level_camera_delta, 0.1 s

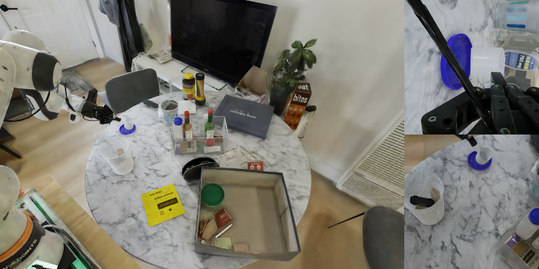R -424 664 775, 91 42 -4, 42 -91 -3, 1. Camera 736, 1 70 71, 100 -1 0

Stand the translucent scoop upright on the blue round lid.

R493496501498500498499
